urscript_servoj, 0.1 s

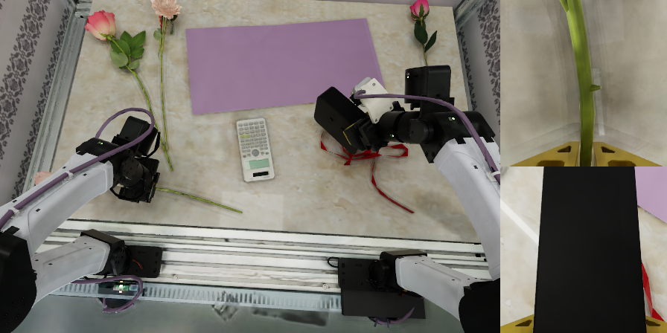R joints 6 77 58 -44 -18 -33, 312 -220 153, 40 35 -85, 68 -74 2, 41. L joints -16 75 34 -47 1 -98, 176 253 25, 3 -1 -100, 99 -14 3, 4. Camera 10 5 796, 29 1 -96, 6 -100 1
servoj([0.1020, 1.3413, 1.0063, -0.7609, -0.3103, -0.5681]) # right
rq_move(143) # right
servoj([-0.2821, 1.3016, 0.5847, -0.8181, 0.0175, -1.7061]) # left
rq_move(243) # left

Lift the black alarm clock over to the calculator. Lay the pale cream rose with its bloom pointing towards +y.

servoj([0.1528, 1.5064, 1.1721, -0.8537, -0.5890, -0.9414]) # right
rq_move(255) # right
servoj([-0.2849, 1.3218, 0.5541, -0.7918, 0.0152, -1.7167]) # left
rq_move(255) # left
